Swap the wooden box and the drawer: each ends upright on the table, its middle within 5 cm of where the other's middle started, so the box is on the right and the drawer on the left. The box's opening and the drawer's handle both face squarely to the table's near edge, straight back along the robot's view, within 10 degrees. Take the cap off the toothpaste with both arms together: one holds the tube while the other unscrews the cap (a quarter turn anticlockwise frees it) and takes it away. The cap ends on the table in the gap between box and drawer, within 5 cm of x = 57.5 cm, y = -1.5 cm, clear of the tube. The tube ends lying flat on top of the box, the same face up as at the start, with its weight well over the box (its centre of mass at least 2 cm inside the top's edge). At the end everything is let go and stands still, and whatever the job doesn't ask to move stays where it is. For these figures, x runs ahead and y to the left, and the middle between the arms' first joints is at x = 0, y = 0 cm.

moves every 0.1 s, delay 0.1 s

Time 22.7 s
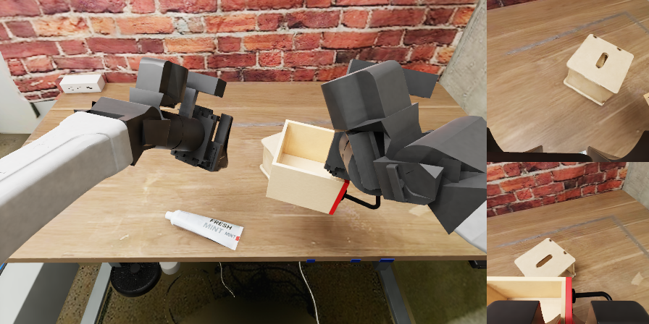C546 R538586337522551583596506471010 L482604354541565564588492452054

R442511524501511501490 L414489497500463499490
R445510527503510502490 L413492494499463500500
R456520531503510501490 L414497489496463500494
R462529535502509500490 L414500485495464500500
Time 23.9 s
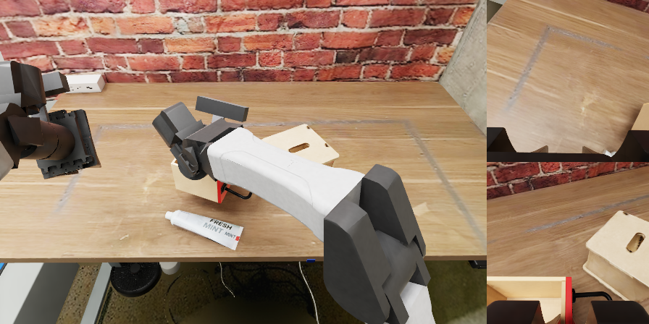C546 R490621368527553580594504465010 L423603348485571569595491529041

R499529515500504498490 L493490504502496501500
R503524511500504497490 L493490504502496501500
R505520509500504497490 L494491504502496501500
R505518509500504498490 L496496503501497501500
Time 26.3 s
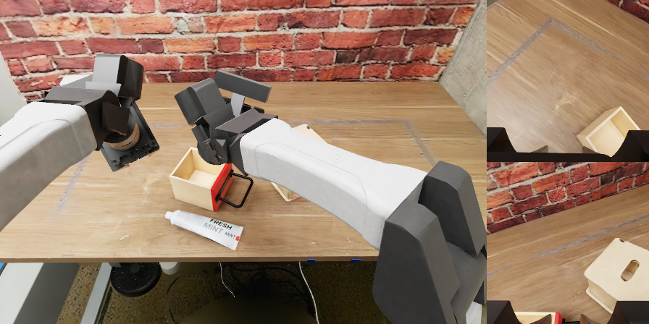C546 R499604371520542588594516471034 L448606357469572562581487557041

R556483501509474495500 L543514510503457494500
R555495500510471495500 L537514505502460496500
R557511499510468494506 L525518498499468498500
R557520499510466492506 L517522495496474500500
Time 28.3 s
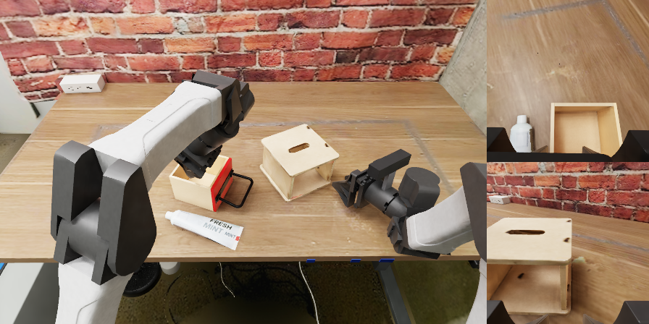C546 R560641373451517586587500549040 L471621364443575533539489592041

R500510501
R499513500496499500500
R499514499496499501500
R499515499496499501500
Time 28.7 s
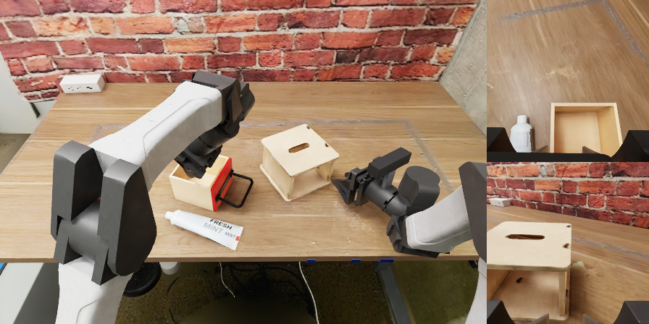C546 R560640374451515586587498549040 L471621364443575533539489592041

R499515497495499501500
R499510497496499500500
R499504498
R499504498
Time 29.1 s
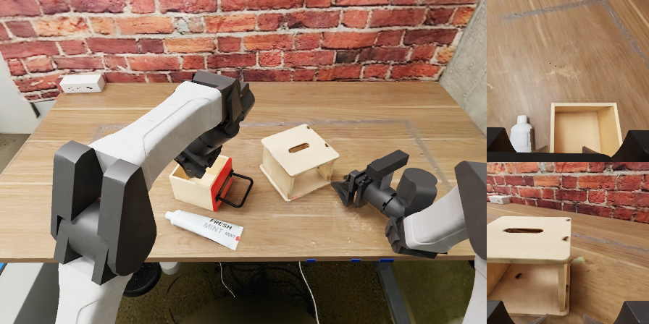C546 R560643374451516586587499549040 L471621364443575533539489592041

R499504498
R499503498
R500502499
hold
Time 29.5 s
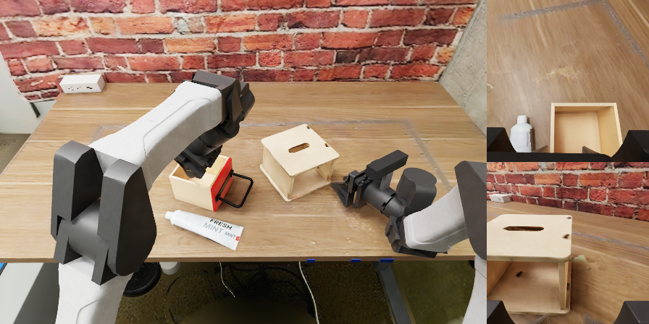C546 R560644374451518585587500550040 L471621364443575533539489592041

hold
hold
hold
R500498500
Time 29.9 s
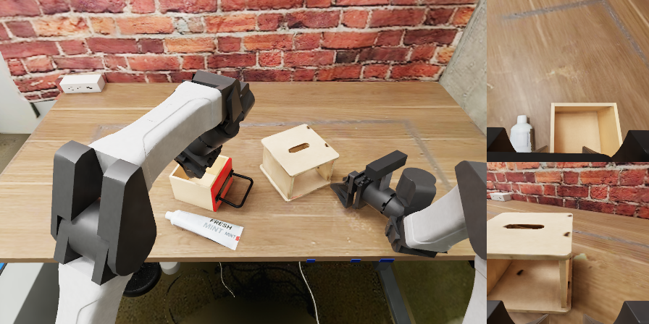C546 R560644373450519585586501550040 L471621364443575533539489592041

R500498500
R500498500
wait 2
R498498503501501500500 L499504499499499501500
R496499505501502500500 L498508498
R492499510501503501500 L496516495497498502500
R489499516501505501500 L494523493495497502500
R489501522501506501500 L494527493494497502500
R492505524499506501500 L493528494494497502500
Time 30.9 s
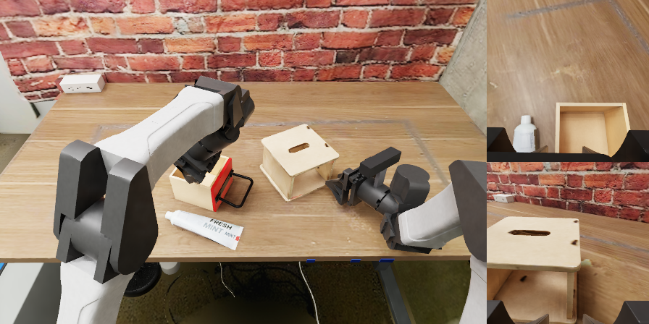C546 R555642377449517584586499552040 L470626362440575529537494593041

R495508522498506501500 L494524495495497502500
R497510520497506501500 L496519498496498502500
R498512514496506502500 L498513499
R498515510495505502500 L497509499
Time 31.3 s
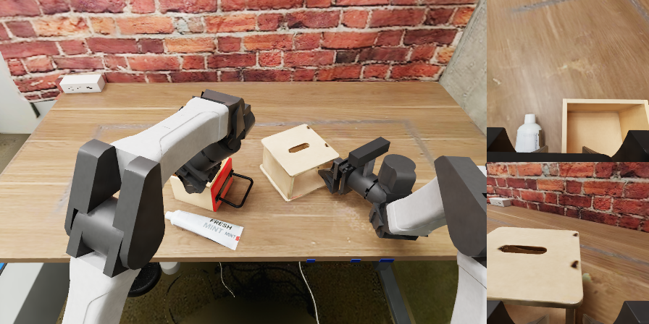C546 R553640383450514586586496551040 L469632361438575524536500593041

R501516505494505502500 L497504500
R502515503495504502500 L497502500
R503513501495504502500 L497501501
R503513501495504502500 L497501501
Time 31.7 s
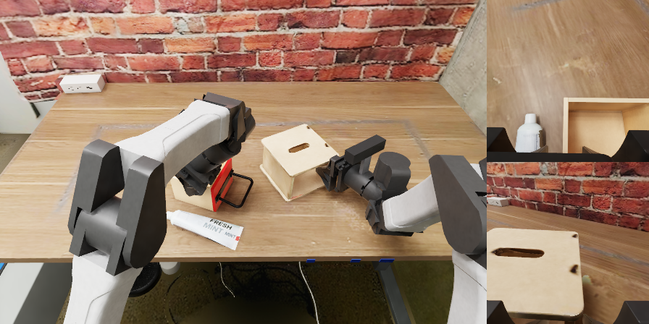C546 R552641385451515586587497550040 L469634360438575523536501593041

R503513501496504502500 L497501501
R503512501496504502500 L498501501
R502510500497503502500 L499501501
R501506500498502501500
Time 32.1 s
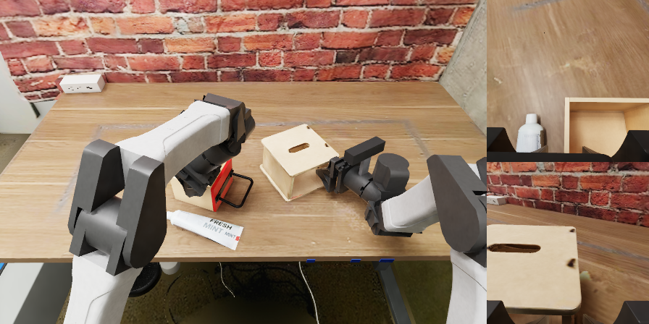C546 R553643385453517586588499548040 L469634360437575523536502593041

L500499502
L500498503
L501498503
L500498503
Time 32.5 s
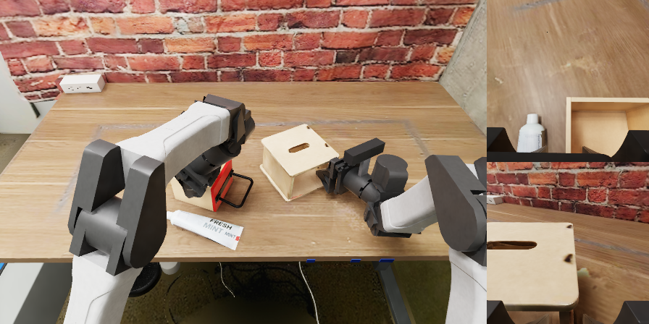C546 R553644385454517587588500547040 L468634360437575522536502593041

L501498503
L500498502
L500498502
L500498501
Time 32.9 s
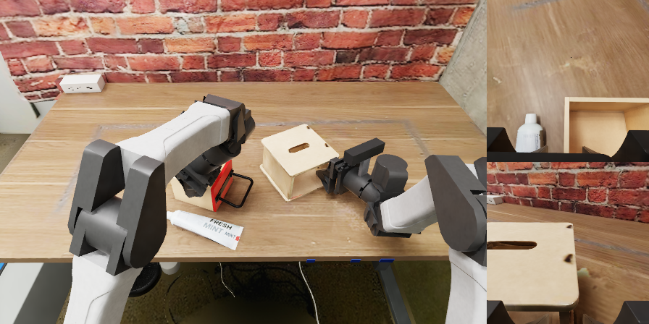C546 R553644385454517587588500547040 L469634360437575523536501593041

L500498501
hold
R500500500500500500460 L500498500500500500460
R500500500500500500460 L500498500500500500460
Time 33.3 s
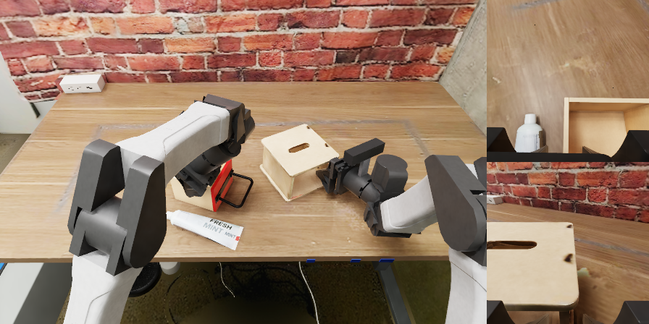C546 R553644385454517587588500547034 L469634360438575523535501594034

R500500500500500500473 L500499500500500500473
R500500500500500500494 L500499500500500500495
R500501500500500500495
R500501500500500500495
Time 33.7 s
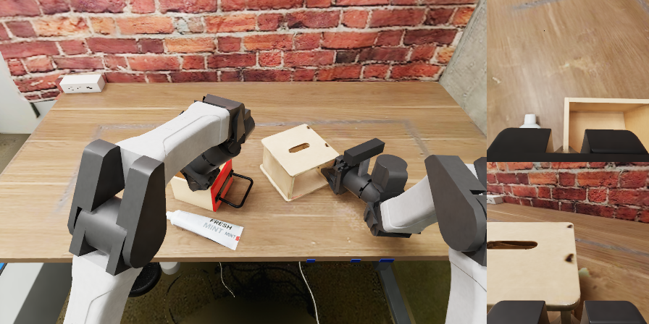C546 R553644385454517587588500547006 L469634360437575523535501594004

R500495500 L500493500501500499500
R500489501502500500495 L500487500503500498496
R503477503505501500495 L501472501506500497496
R506465504507503500495 L501457501510501495496
R523461507508510500495 L497443507512505495496
R541457509509517500495 L493434513514510494497
R563461511509527501495 L484440527512521497497
R584465512509535501495 L478452539509531500497
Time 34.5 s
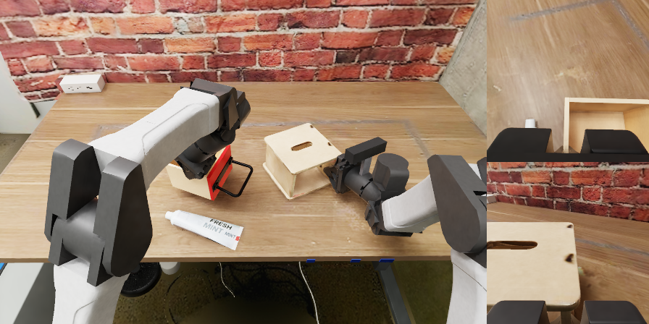C546 R556644386459519589591500541006 L467622362441574532540492592004

R585470510508535501495 L475468549505540504497
R578474508508533501495 L476479557504546505497
R554480505507524501495 L479485562504551506497
R536485504506517500495 L482484564505554506497
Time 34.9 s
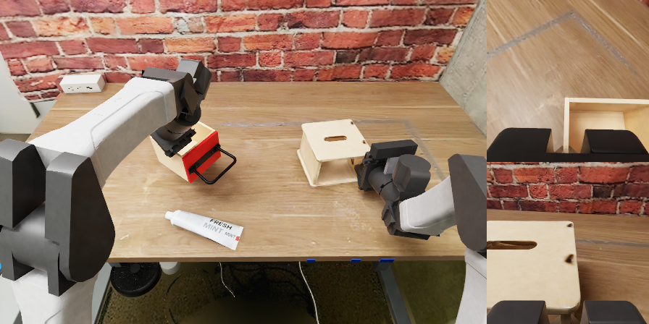C546 R578644388488520597599500512006 L454617373452574548566494575004

R522491503505510500495 L484486566507556506497
R515497502504507500495 L485495568507557507497
R513501501503506500495 L490510564506553506497
R513506501501506500495 L494521560505549505497
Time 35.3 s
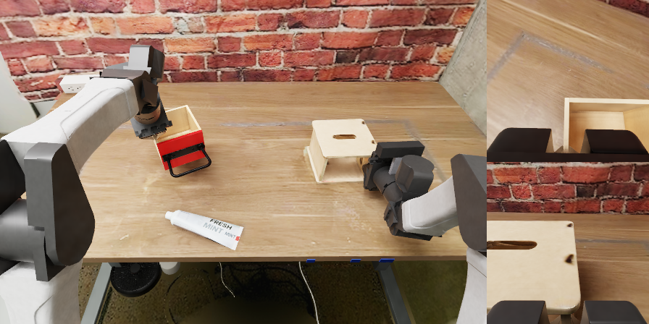C546 R582644388495520598600500505006 L443617389474572564592499539004

R512508500500505500495 L504526544502539503497
R512509499499505501495 L511525533502530501497
R511504499500505500529 L515518522502520499497
R511499499501504500529 L516512517503514498497
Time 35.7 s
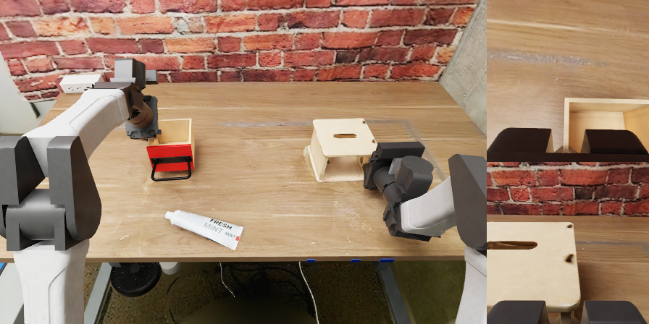C546 R582644389496518598600500504008 L437630398491576565599503510004

R511499499501504500525 L514507516504510498497
R509496499501503500500 L512506516504507498497
R509495495501503500500 L511511514502506498497
R508495491501503500500 L511515512501506498497
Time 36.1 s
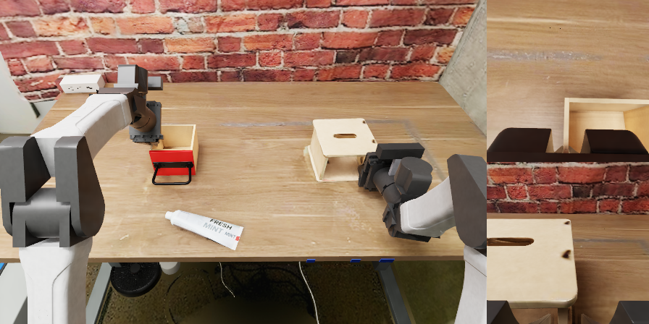C546 R583645389497519598600500503035 L439633399495576564600503505004

R508494479 L510517509500505498497
R508492468 L509518506499505499496
R508480459503502500500 L509508506500505499530
R508471456504502500500 L509498506502504499531
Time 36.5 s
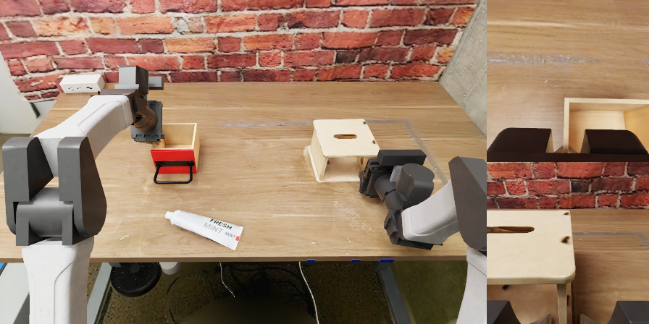C546 R583648383498522598600501501034 L439634401496575566600502504006

R503459457505500499500 L508498505502504499526
R497448461506498498500 L508499505501504499500
R478442464505492497500 L508493505502504499500
R463447463501487496500 L508488505504504499500
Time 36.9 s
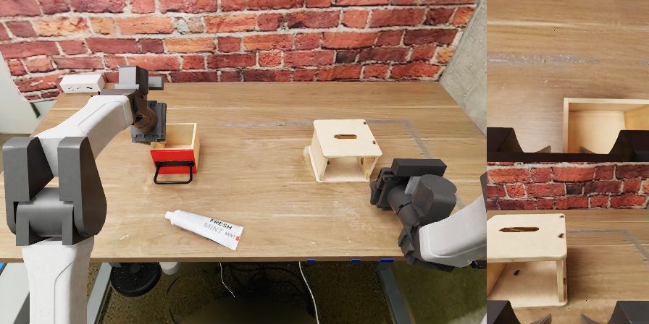C546 R584638370501520598600501499034 L439634401496575566600502504034

R443461460496481494500 L508473504506504499500
R427475457491477493500 L509459504509504499500
R419487456488474492500 L509441503513505499500
R420495457486474491500 L509425502516505500500
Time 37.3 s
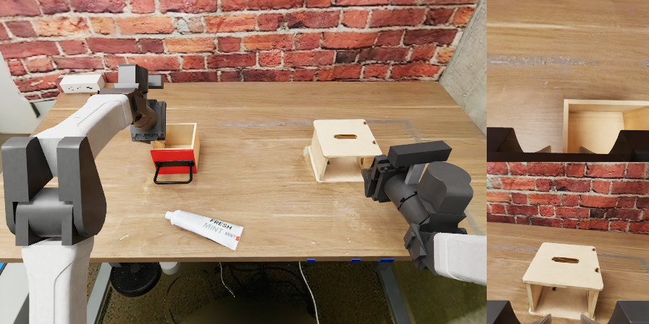C546 R567619361486516598599496515034 L439632401496574567600502504034

R421504461485475490509 L507426495516506499500
R420507467486474489509 L505437487514507499500
R421502475488475489514 L501462471510510499500
R423496480491475489508 L498481460507513499500
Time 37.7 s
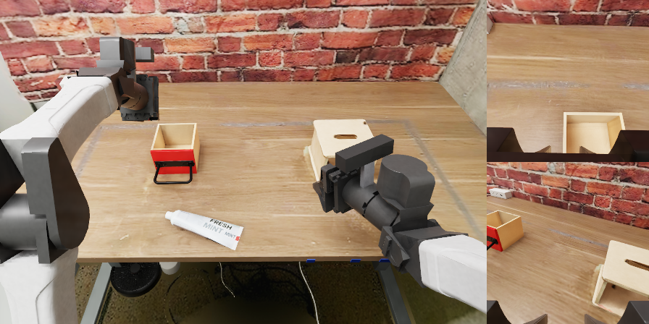C546 R538618351459530586589492545045 L439612399498564577600501502034

R424496483492476489514 L490491447506516499500
R425503484492476488508 L487488444509518499500
R427510485491477487511 L484482438513523498500
R430513488492477487505 L483477436516527498500
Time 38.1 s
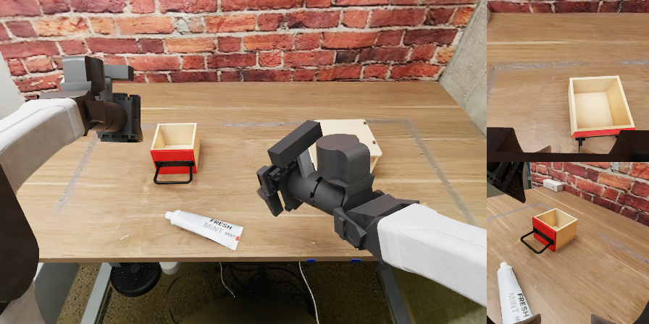C546 R509615347439540569572490569060 L433613379506565576600499493034

R434516495493478488506 L481477437517532498507
R437520499494478490500 L481480437517535498507
R439523502493478491500 L484485446516537498505
R439525501493477491500 L489491451514538498500
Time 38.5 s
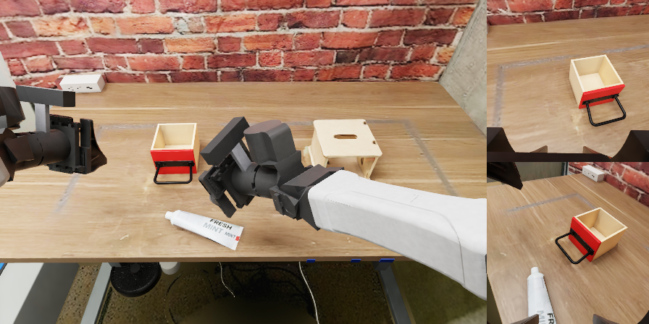C546 R485620348431551552554488583064 L419608358523554581597498474043

R448526499493479492500 L502497464510534497500
R458527496493481493500 L512499473507530496500
R477531492493486494500 L518497487505522496500
R490532491493490494500 L518497494503516496500
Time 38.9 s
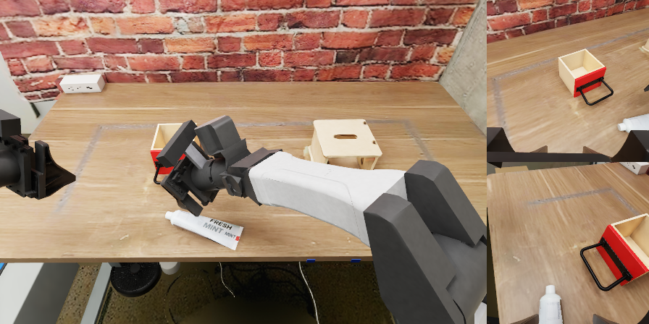C546 R468629350427559536538491592064 L412606347542546578588502452043

R499527491494493495500 L515499496501510496500
R499518493496495497500 L511499498500507496500
R498505495498495499500 L508500499500505496500
R497497497500496501500 L507500500500505497500
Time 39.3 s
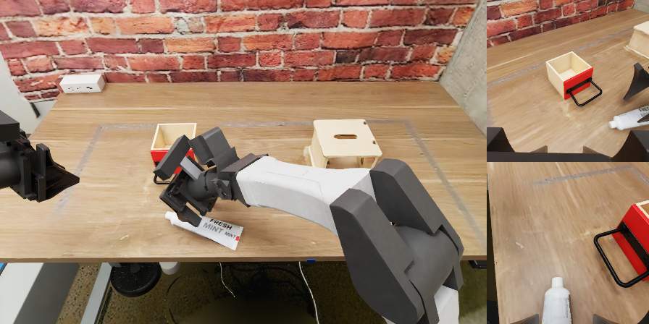C546 R467638349430566529534495594064 L415606346548544576584503445043

R496495498501496502500 L506500500500503497500
R496496498501496502500 L504500500
R497496498501496502500 L503499500
R497496498501496502500
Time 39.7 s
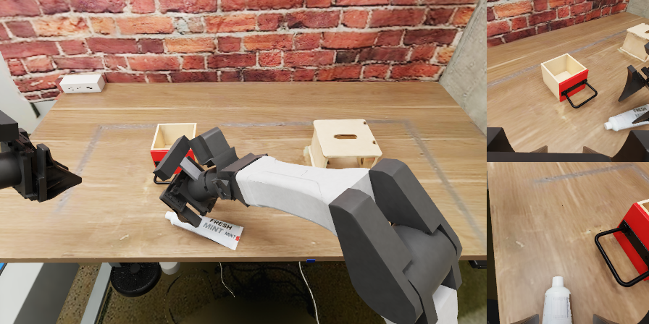C546 R467638348430566528534496594064 L416606346552543574582500443043

R497496498501497501500
R498496499
R499497500
R499497500
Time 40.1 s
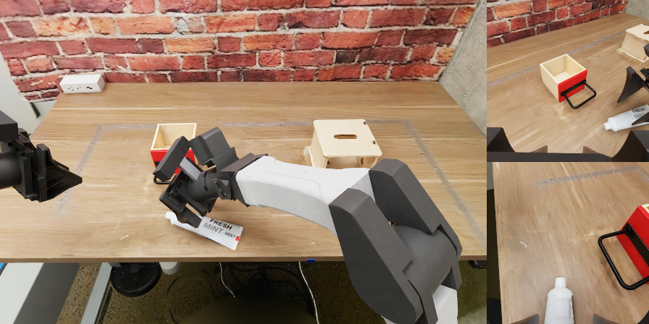C546 R467638348429565526531496595064 L417606346552543574582500443043

R499497500
R499497500
R499497501
R499497501
R499497501
R500498501
hold
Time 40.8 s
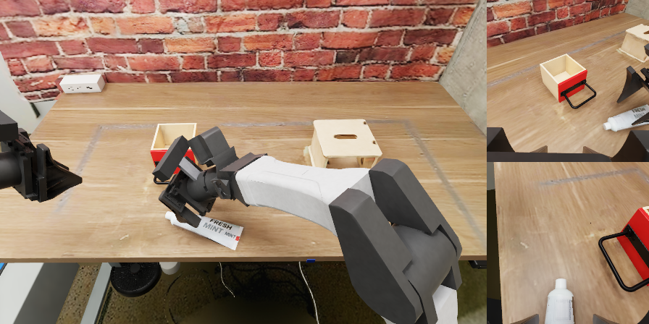C546 R466638348429565526531495595064 L417606346552543574582500443043

hold
R501503500499500500500
R501508499498500499500
R502518498497500498500
R503527497495500496500
R504535496494500495500
R504538495493500495500
R505535495494500495500
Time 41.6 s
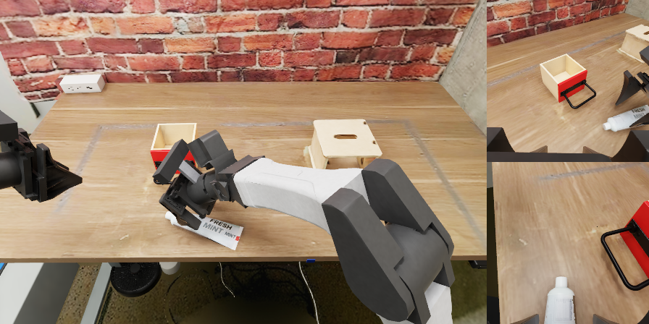C546 R467642348430567525530497595064 L417606346552543574582500443043

R505530495495500496500
R505527495495500496500
R505526495495500496500
R505525495496500497500
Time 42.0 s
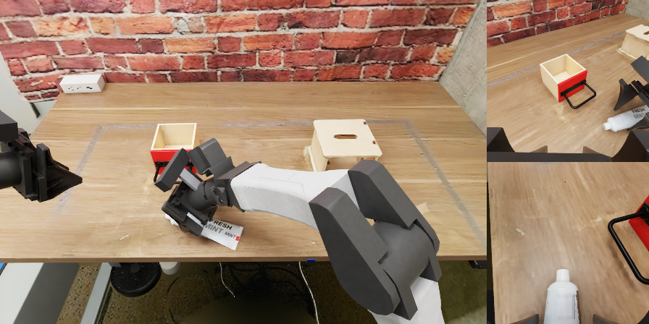C546 R467648347432570522530499595064 L417606346552543574582500443043

R504522496496500497500
R504517496497500498460
R504516497497500498460
R504515497497500498460
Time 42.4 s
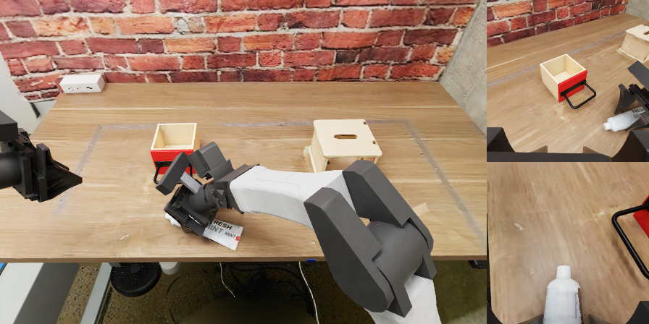C546 R467650346433571521530500595048 L417606346552543574582500443043

R504515497497500498460
R504515497497500498460 L507499500498502498500
R504515497497500498460 L515498500496503495500
R502501499499500500490 L536495500490508487500
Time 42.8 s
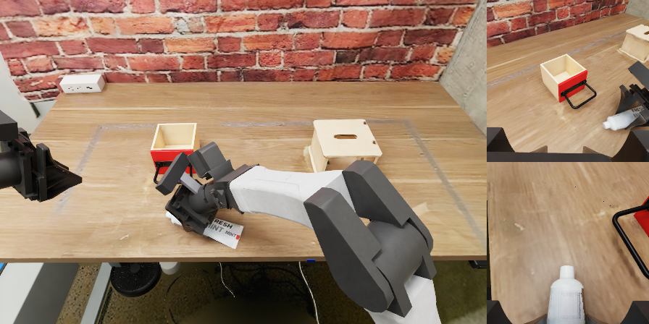C546 R467650346433571521530500595043 L417605346552542574582500443043

R500487500502500502490 L557494498483512479500
R499473502504500504490 L577493495476516471500
R499459503506499506490 L589492489472517465500
R505446505507495513490 L588493486471516464500
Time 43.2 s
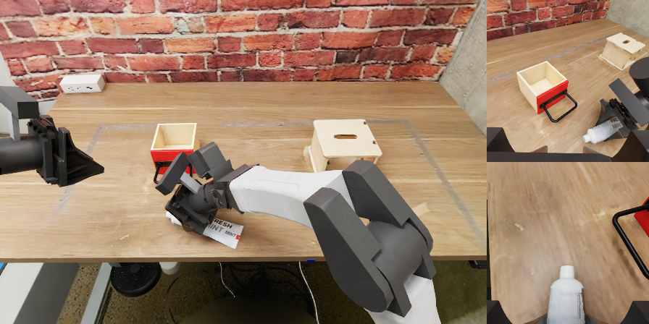C546 R467650346433571521530500595043 L431602350565542563574484434043

R510433505508490519490 L583493484472514466500
R521424507508482528490 L567497487477510473500
R526420512509476536490 L554500491483507479500
R528422510510472539490 L540506495490504486500
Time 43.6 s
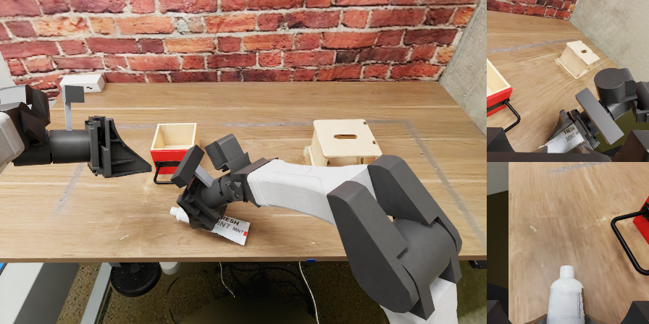C546 R473643346423562513522507597043 L455601348583535543556451432043

R526427504510470540490 L532513496493502490500
R516435494510472534490 L523509498497501494500
R508442490510476528490 L517504499499501496500
R498454488510482520490 L511498498501500497500
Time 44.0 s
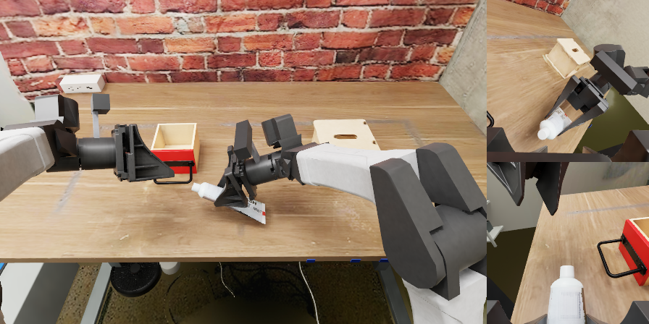C546 R484631351406535497501510599043 L464606348587531539550441436043

R495462491509488514490 L507498496
R496468497509493509490 L505499494
R496472500509496507490 L505497493
R497474502509497506490 L505497492
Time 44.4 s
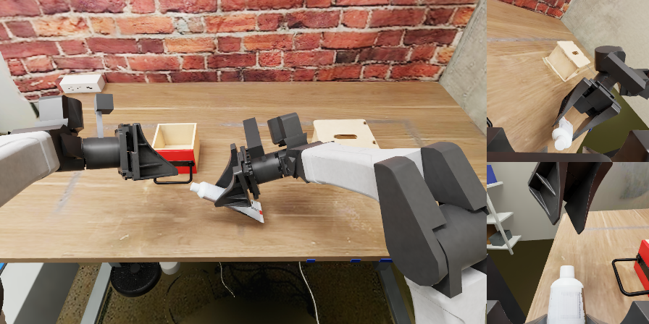C546 R484627348404525487489509599043 L465606349587530540550441437043

R497474503509498505490 L504497492
R498476503508498505490 L503497495
R498478503507499504490 L502497497
R499479503506500503490 L501499498
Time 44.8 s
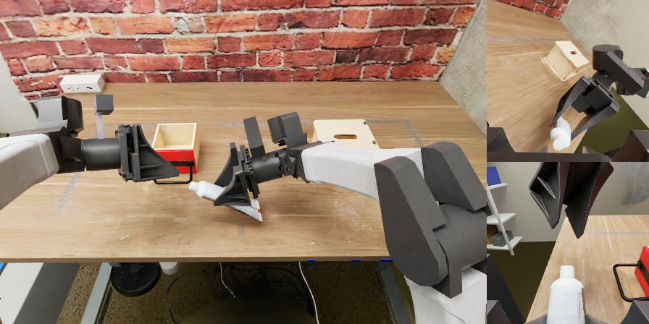C546 R483625348403522486487506599043 L466605348587530540550441436043

R499483502505500502490 L501500498
R499490501
hold
R500505501
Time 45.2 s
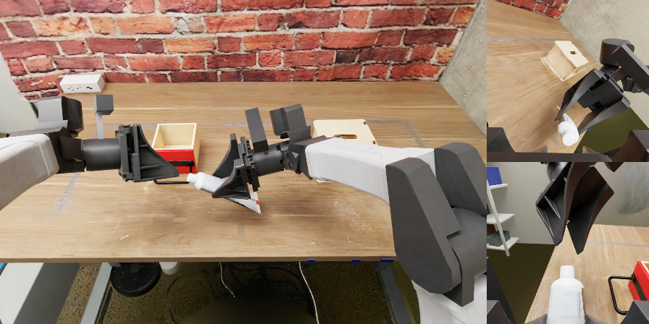C546 R483619349403520487486499599043 L466606348587530540549441436043

R501505501
R501505501
R500505500
R500506500
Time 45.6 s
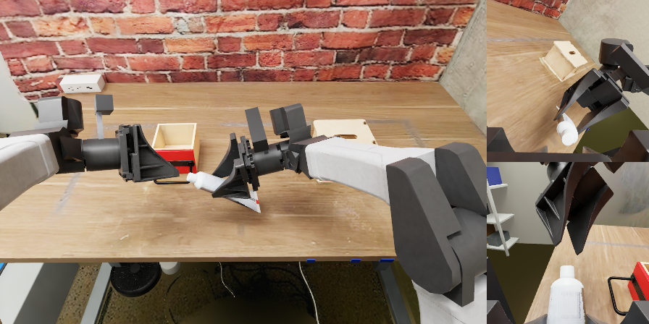C546 R483619349403520487486499599043 L466605348587529539549441436043

R500506500
R501506500
R501506500
R501506500
R500503500499500499490 L503501500500501501500
R500500500500500500490 L506502500
L511504501501501502500
L513506503
L511505505502499503500
L507504508503498503500
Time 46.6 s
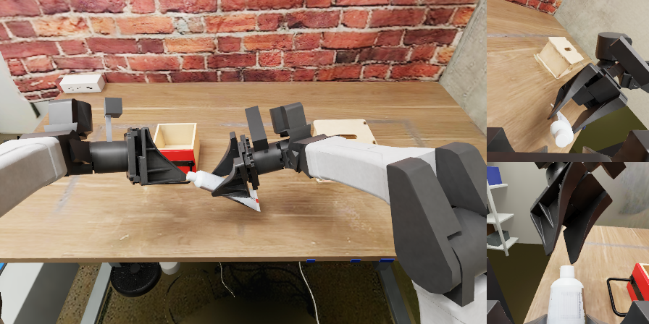C546 R483619349403520487486498599043 L471607346589529535546440435043

L503503510504497503500
L503504510503496503500
L502504510503496503500
L503504510503496503500
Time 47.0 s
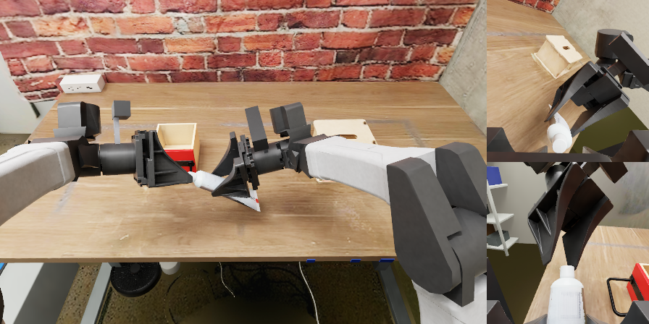C546 R483619349403520487486498599043 L473608346589529535546440434043

L502503510503496503500
L500502510503496503500
L498500509503496503500
L497500509503497503500
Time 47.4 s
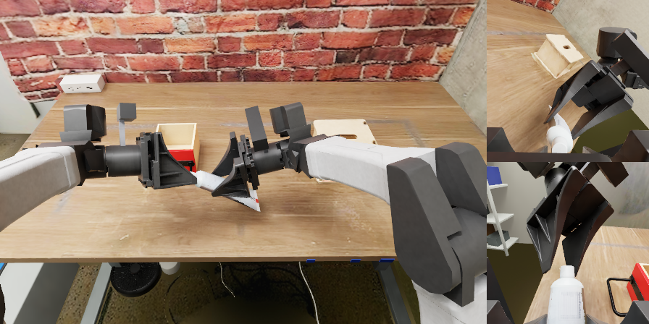C546 R483619349403520487486498599043 L475609346589529536546440434043

L497500508502497503500
L497500507502497503500
L497500507502497502500
L498499505
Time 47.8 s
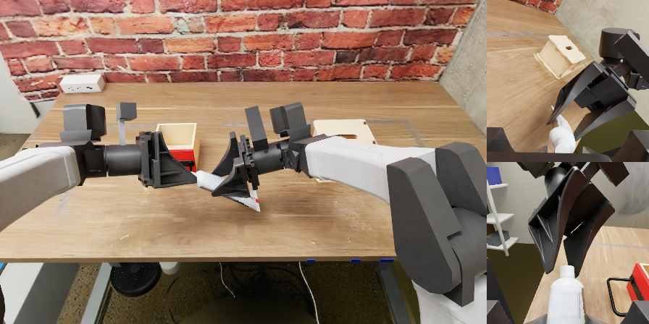C546 R483619349403520487486498599043 L474609347588530537548442434043

L499499503
hold
hold
hold
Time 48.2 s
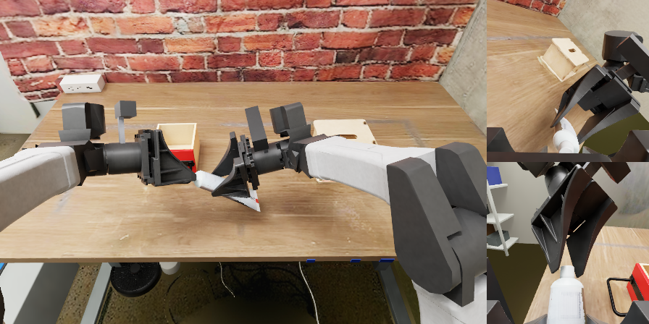C546 R483619349403520487486498599043 L474609349587530539550443434043

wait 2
L501499499500501500480
L502497500500501499480
L502497500500501499470
L502497500500501499482
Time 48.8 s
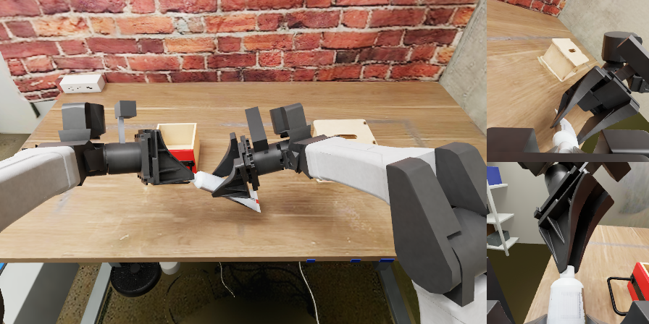C546 R483619349403520487486499599043 L474609349587530540550443434017

L502497500500502499485
L502497500500502499485
L502497500500502499485
L502497500496499498490
L502497500491496498490
L501498500480488496490
L501498501471482495490
